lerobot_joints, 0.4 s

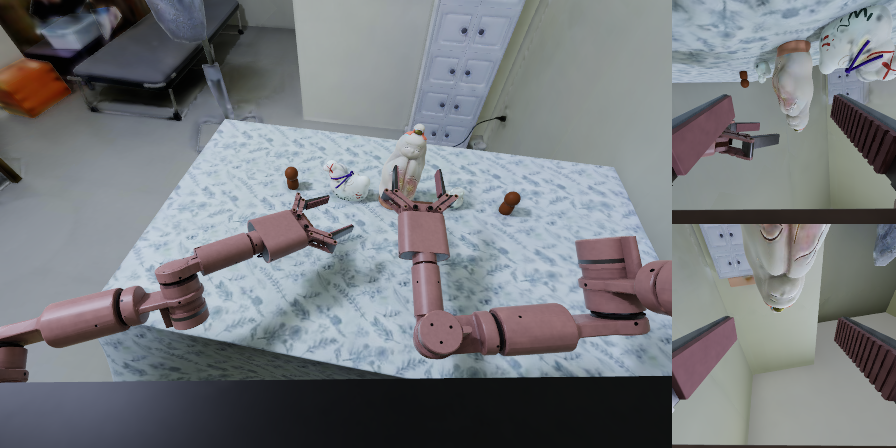R joints -56 92 11 -83 -68 96 -78, 548 -169 186, 98 -5 21, 3 99 10, 80. L joints -97 -85 148 -97 43 21 129, 496 -13 113, 55 -80 -24, 83 55 10, 81. Torso joints 16. Base. Head 0 52. Camera 60 0 630, 62 0 -79, -1 -100 0
{"right_j1.pos": -55.7, "right_j2.pos": 92.2, "right_j3.pos": 11.4, "right_j4.pos": -82.6, "right_j5.pos": -68.5, "right_j6.pos": 95.7, "right_j7.pos": -78.0, "right_grip.pos": 99, "left_j1.pos": -97.3, "left_j2.pos": -85.5, "left_j3.pos": 148.2, "left_j4.pos": -96.8, "left_j5.pos": 42.7, "left_j6.pos": 21.2, "left_j7.pos": 129.2, "left_grip.pos": 99, "t1.pos": 16.2, "forward.pos": 0.0, "left.pos": 0.0, "turn_left.pos": 0.0, "pan.pos": 0.0, "tilt.pos": 52.0}

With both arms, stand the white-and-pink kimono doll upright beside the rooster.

{"right_j1.pos": -55.8, "right_j2.pos": 92.0, "right_j3.pos": 11.1, "right_j4.pos": -84.3, "right_j5.pos": -68.6, "right_j6.pos": 96.5, "right_j7.pos": -79.2, "right_grip.pos": 100, "left_j1.pos": -97.7, "left_j2.pos": -84.8, "left_j3.pos": 148.8, "left_j4.pos": -97.8, "left_j5.pos": 42.2, "left_j6.pos": 22.1, "left_j7.pos": 129.1, "left_grip.pos": 100, "t1.pos": 16.2, "forward.pos": 0.0, "left.pos": 0.0, "turn_left.pos": 0.0, "pan.pos": 0.0, "tilt.pos": 51.9}
